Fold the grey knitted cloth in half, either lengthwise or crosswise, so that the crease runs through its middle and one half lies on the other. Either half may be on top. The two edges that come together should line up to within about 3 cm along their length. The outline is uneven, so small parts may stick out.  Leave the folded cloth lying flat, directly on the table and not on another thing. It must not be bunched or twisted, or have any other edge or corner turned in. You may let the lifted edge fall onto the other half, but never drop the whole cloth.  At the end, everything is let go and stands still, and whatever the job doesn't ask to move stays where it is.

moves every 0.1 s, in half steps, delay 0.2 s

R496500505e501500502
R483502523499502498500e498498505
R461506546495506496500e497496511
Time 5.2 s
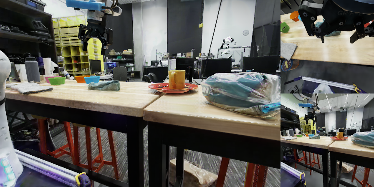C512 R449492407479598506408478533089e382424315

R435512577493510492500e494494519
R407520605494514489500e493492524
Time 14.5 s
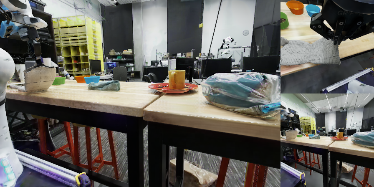C512 R372500435523597493427521564009e369424320

R442482543476496468491
R425488559473496467491
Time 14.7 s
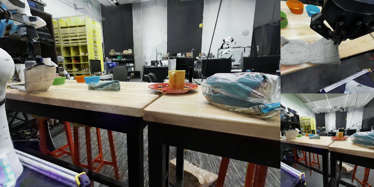C512 R372498435528596491427527562009e368424322

R416490571471498468491
R431498562478500480491
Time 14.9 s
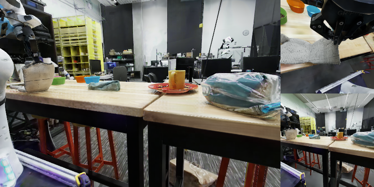C512 R369496437538591487429538559009e368422328

R425504568482500487491
R424506569483500489491
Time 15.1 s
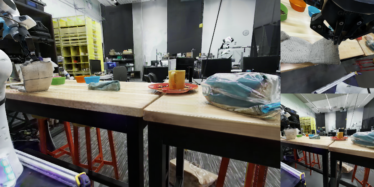C512 R364495439548586482433549556009e369421338

R426508561484500491491
R412514564485500494491
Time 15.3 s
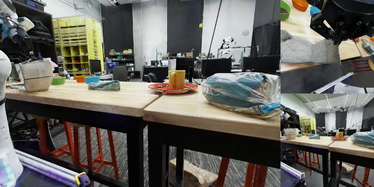C512 R361494443553582479435555553009e372420349

R404522566485500497491
R411524558487500498491
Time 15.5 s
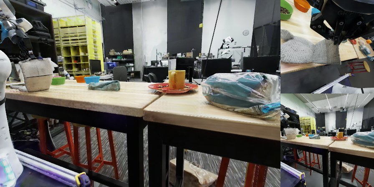C512 R357493447557579477438560551009e376421361

R403534560489500501491
R398538560490500503491
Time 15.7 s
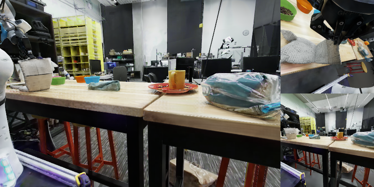C512 R353492451560577476439563549009e379424372

R409534550493500504491
R406542549494500506491
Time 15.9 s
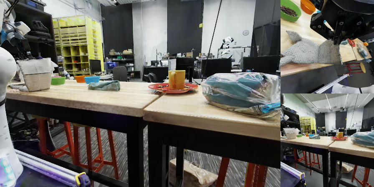C512 R349493455561575474440564547009e380428382

R404550550494500506491
R414546542496500505491
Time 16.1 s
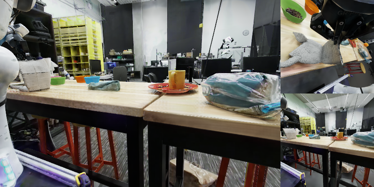C512 R344495458561575474439565546009e378433389

R412556543497500506491
R410564544497500506491
